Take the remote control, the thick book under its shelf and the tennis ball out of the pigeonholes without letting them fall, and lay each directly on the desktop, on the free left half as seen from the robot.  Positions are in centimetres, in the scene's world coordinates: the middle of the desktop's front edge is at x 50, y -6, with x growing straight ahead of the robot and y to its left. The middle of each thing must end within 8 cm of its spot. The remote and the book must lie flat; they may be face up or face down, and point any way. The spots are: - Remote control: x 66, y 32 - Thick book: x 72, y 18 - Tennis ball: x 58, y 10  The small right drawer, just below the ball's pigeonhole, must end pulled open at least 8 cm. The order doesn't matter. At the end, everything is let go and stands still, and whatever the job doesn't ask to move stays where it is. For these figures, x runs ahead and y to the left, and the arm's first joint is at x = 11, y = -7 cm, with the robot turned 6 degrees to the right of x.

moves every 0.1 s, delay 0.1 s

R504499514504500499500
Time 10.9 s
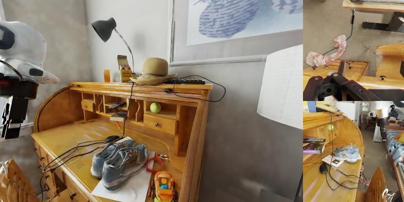C511 R400545315505593463416524549087e314441263

R507498528507499498500
R513496553514498496500
R516495572518498495500
R520494585522498495500
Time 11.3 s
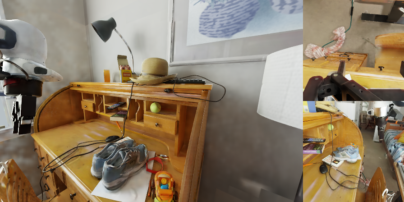C511 R404544326510596474416522550087e316440265

R522493592523499495500
R523493594524499495500
R524494595524499495500
R524494595524499495500
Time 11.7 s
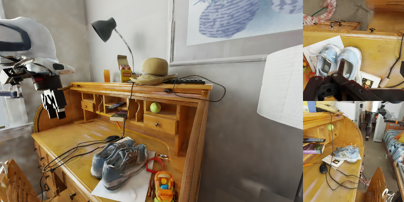C511 R410541353518598499416516552087e323438270

R525495595524499495500
R525495595524499495500
R526495594524498495500
R525495588522498495500
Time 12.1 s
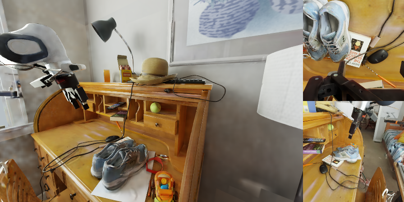C511 R417539381524594524416508553087e331437279

R524496581520498495500
R522496569517498496500
R521497560514498496500
R518497547511498497500
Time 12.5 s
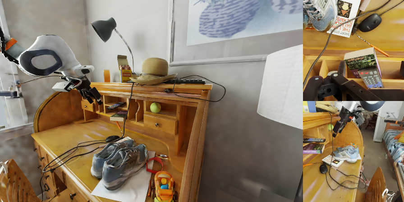C511 R422538402528586542415502553087e339438290

R515497537509498497500
R511497524506498498500
R508497514503498498500
R505497507
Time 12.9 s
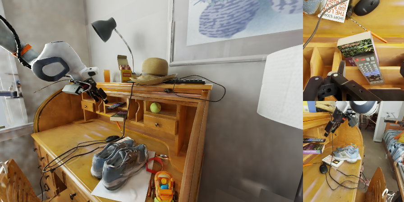C511 R425538411529583548415500552087e343439296

R504497504
R503497503
R503498503
R502498502
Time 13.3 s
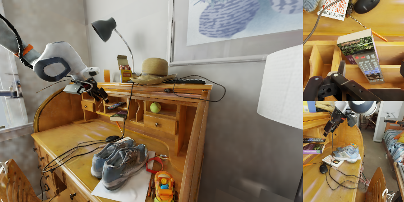C511 R425537411529582549414500552087e343440297

R501499502
hold
hold
hold
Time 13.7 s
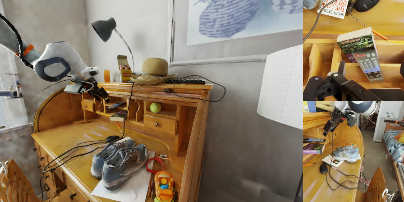C511 R426537412530582549414500551087e344440298

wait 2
R504505505499494501500
R508509510498488501500
R513515518497481502500
R516520524495476502500
R517526529496478502500
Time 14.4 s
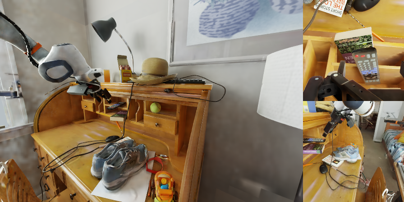C511 R428540415521583552407501537087e346442302

R517530530497483502500
R513529527498489502500
R508525523498494502500
R503515516499497502500
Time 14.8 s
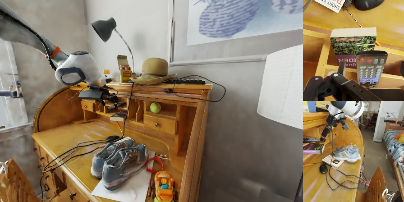C511 R432548422515584552403502525087e352446311

R500506509
R499499504
R499497501
R498497500
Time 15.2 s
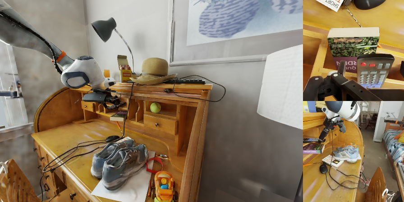C511 R433550425514585551403502524087e354448314

R498498499
R498498499
R498498498
R499499498
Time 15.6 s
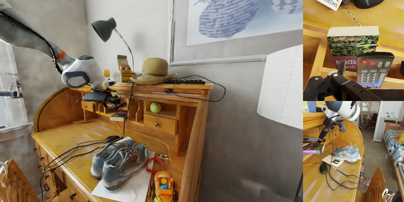C511 R433550425513585552403500524087e355448314

R498499499
R498499499
R498499499
R499499499
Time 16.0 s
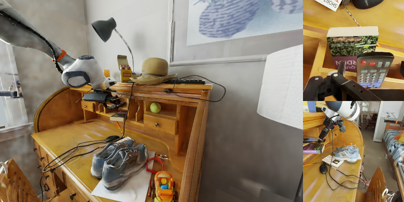C511 R433550425512585552403500523087e355448313

R499499499
R499499499
R499499498
hold
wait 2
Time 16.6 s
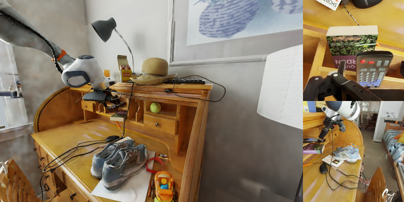C511 R433550425512585552403500523087e355448313

R500501498
R500501498
R500501498500500500460
R500501498500500500460
R500500499500500500460
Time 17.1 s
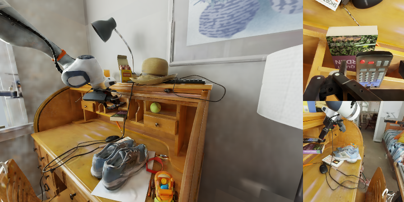C511 R433550425512585552403500523074e355448313

R500500499500500500460
R500499500500500500460
R500500500500500500460
R500500500500500500460
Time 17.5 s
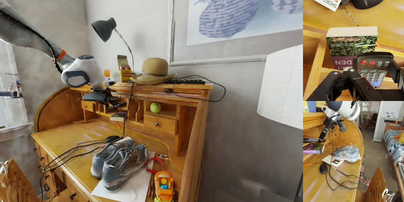C511 R432550425512585552403500523052e355448313

R500500500500500500460
R500500500500500500460
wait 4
R498494491
R495488482500502500490
R488487465499509500490
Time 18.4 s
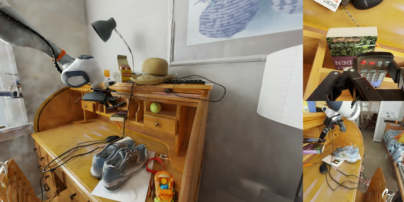C511 R432550423512585552403500524052e353446311

R482487452499516500490
R470492438499523499490
R459495433499527498490
R463497449500521498490
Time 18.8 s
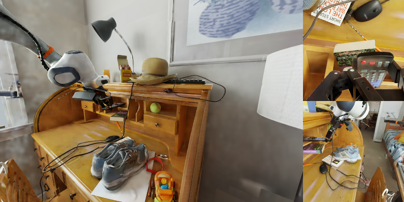C511 R427548408520586546409500541052e347442303

R448505469502512499490
R437513486503505499490
R427522506503498499490
R422527520503493498490
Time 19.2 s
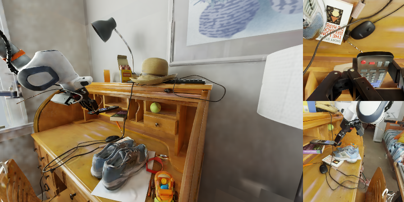C511 R410553400523587543412500548052e340439294

R422528529503490498490
R425529533503489498490
R427531536504488498490
R428533538504488499490
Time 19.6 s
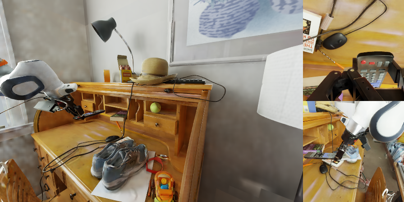C511 R385562406518587546407500537052e338439298

R428535539504488499490
R427536541503488499490
R426536541503488500490
R427536543503488499490
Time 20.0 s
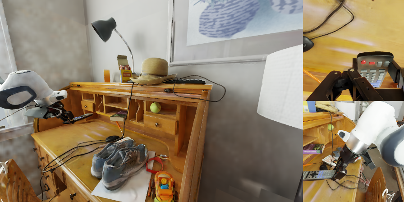C511 R362573413511587549403500523052e336442308

R429536545504488499490
R430536546504488499490
R433541545504489499490
R434545544504489500490
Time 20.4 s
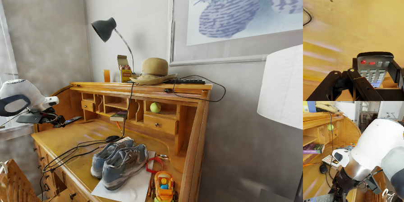C511 R339583421504586550400500509052e333448320

R447552539504492500490
R459557534504494500490
R476557528504497499490
R486554524504498499490
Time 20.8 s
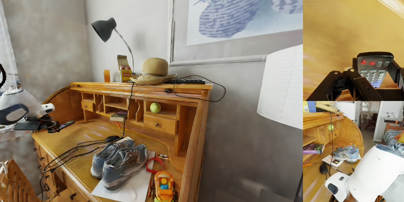C511 R326598426500586550400500501052e330458334

R492544522504499500490
R493535520504499500490
R493521519504499500490
R494511517504499500490
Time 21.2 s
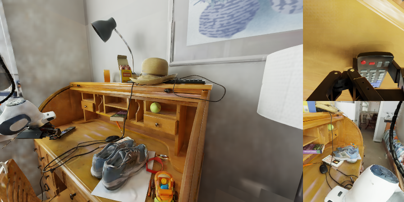C511 R325609428501586550400501501052e329466342

R494504515504499501490
R494502513503499501490
R494502512503499501490
R494502512503499501490
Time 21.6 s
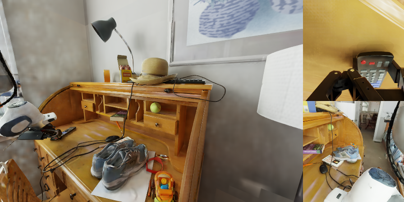C511 R325610429501586551400501501052e329468344

R495503510
R497503507
R498502504
R500501501
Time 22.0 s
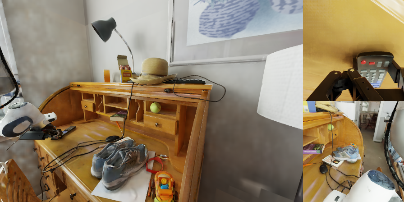C511 R324610432500585553400500500052e329470345

hold
R500501498
R500501498
R500501498
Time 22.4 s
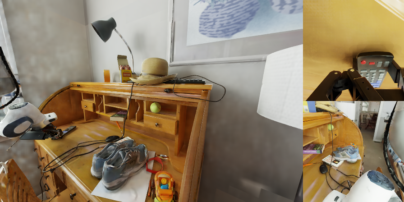C511 R324610432500585553400500500052e329470345

R500501498
R500501498
R500501498
R500501498
R500501498
R500501498500500500518
R500501498499500500518
R500501498499500500518
R500500498500500499512
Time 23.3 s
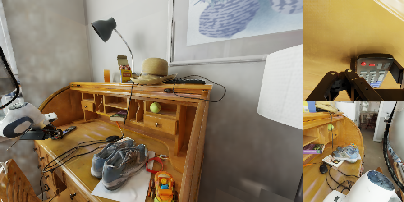C511 R324611432500585553400500500067e329470345

hold
R500497500
R500498500
R500498500
R500498500
R501498500
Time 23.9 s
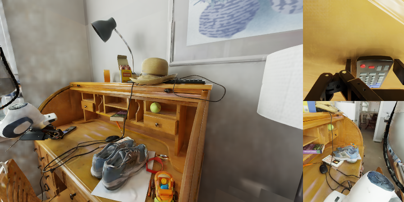C511 R323611432500585553400500500070e329470346

R502498500
R502497500
R502484497
R501470493
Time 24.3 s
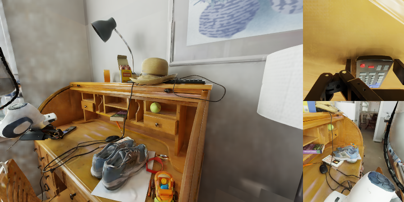C511 R324611432501585553400500500070e329469344

R510450487501504503500
R520435481502508506500
R542436477506518512500
R561443475508525517500
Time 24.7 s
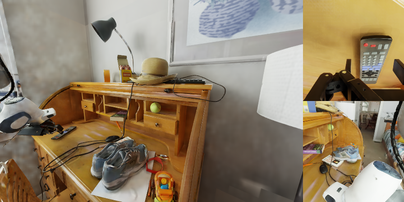C511 R328596431502582558400496509070e333462338

R574453475511529520500
R579461477513531521500
R577465479514532522500
R573465483514533523500
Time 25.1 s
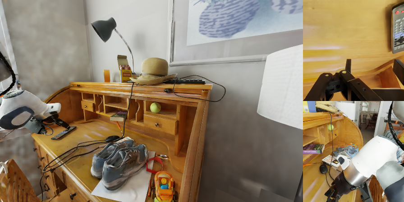C511 R354583424508574567411475539070e346454327

R572465486515532524500
R574465488515531524500
R578468488515529525500
R581472489515527526500
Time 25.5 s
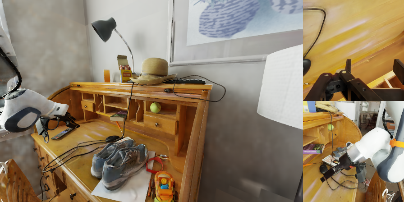C511 R378574420516566573438449560070e358453320

R584477490516524527500
R586481494516522527500
R589487498517519528500
R590493502517517528500
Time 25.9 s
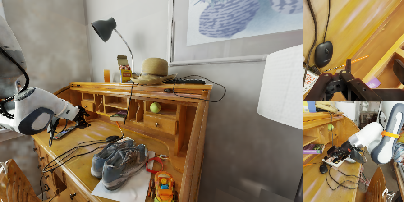C511 R404567414520559578469428563070e372455310

R590498506517515528500
R590500510517514527500
R577502524516511522500
R564502536515508517500
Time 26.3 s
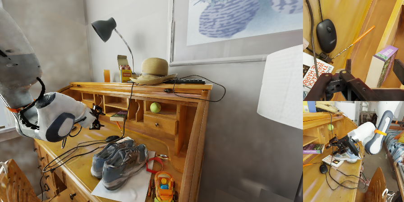C511 R428567412518553583498416554070e389464300

R545504548513505511500
R531504554511502507500
R521503549509501503500
R518503541507501502500
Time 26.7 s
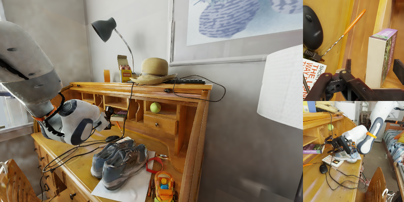C511 R437569424517545587507411545070e399476299

R516501527504501501500
R516499516503501501500
R516498508
R515497504
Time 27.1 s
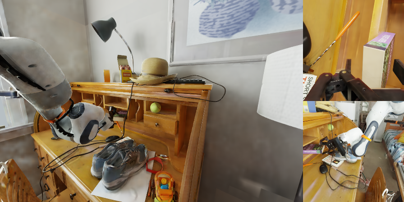C511 R438570430516543589507410542070e402482302

R513497502
R511497501
R509498500
R506499499
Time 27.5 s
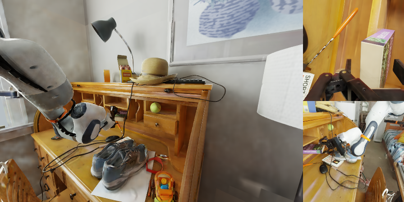C511 R440569431517542589508409542070e402483302

R503500499
hold
hold
hold
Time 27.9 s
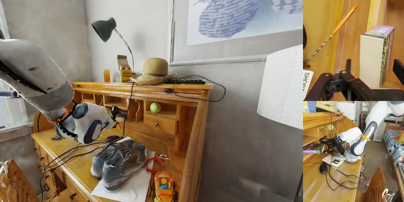C511 R441569430517542589508409541070e403484301

hold
hold
hold
hold
R500500499499500499460
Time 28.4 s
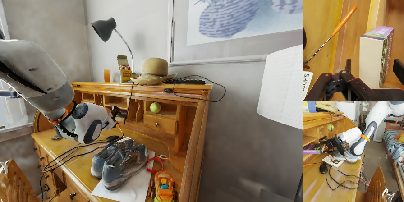C511 R441569431517542589508409541070e403484301

R500500499499500499460
R500500499499500499460
R500500499499500499460
R500500499499500499460
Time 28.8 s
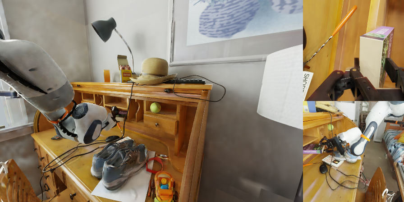C511 R441569431517542589508409541044e403484301

R500501499499500500460
R499501499499501500460
R499502499499501500460
R499502499
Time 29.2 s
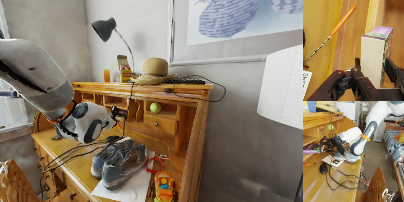C511 R441569431517542589508409541044e403484301

R499503499
R499503499
R499503499
R496494491
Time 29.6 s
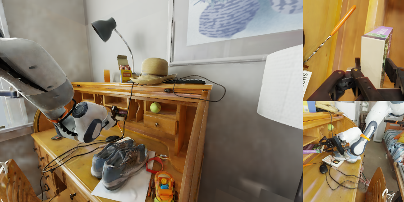C511 R441568431518542589508409541043e402483301

R493485484
R490476476
R487469469
R484466462499498501460
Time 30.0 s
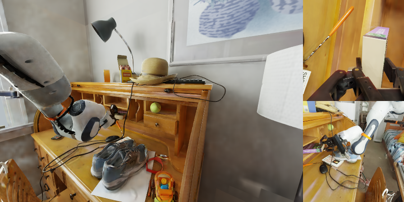C511 R440564428518542589508409541039e400478299

R481464458498497501461
R476466450496494501464
R472469444494492501466
R462476447493489501468
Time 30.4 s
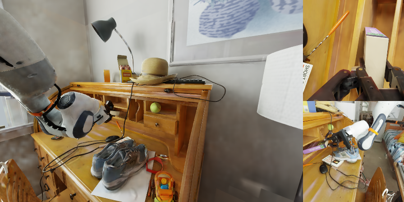C511 R434555417514544589507410543030e396469290

R455482451492488500470
R443495477494488499470
R433506501497489499470
R424512525499488499490
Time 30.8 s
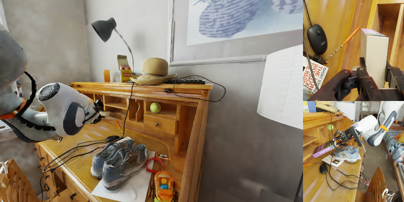C511 R421557405504552585504415552029e392463282

R421512540502488498490
R424511545504488497490
R429510545505488496490
R433510544506489496490
